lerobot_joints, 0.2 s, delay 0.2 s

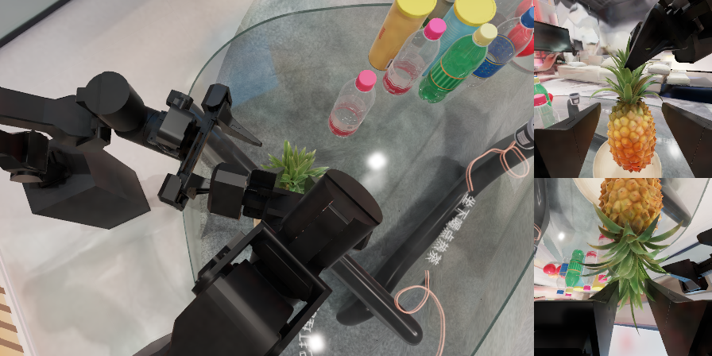R joints 20 106 120 -66 -21 157, 412 -39 301, 42 53 -74, -77 64 1, 26. L joints -24 80 39 43 24 -1, 360 16 257, 67 -74 2, -74 -67 1, 70. Camera 331 -120 776, 9 20 -98, 90 -43 0
{"right_j1.pos": 19.6, "right_j2.pos": 106.3, "right_j3.pos": 119.9, "right_j4.pos": -65.9, "right_j5.pos": -20.8, "right_j6.pos": 156.6, "right_grip.pos": 30, "left_j1.pos": -23.5, "left_j2.pos": 80.2, "left_j3.pos": 38.6, "left_j4.pos": 42.6, "left_j5.pos": 23.8, "left_j6.pos": -1.0, "left_grip.pos": 82}

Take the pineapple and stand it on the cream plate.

{"right_j1.pos": 19.6, "right_j2.pos": 106.1, "right_j3.pos": 119.9, "right_j4.pos": -65.8, "right_j5.pos": -20.8, "right_j6.pos": 156.6, "right_grip.pos": 0, "left_j1.pos": -25.9, "left_j2.pos": 87.1, "left_j3.pos": 43.9, "left_j4.pos": 44.8, "left_j5.pos": 21.8, "left_j6.pos": -3.4, "left_grip.pos": 75}
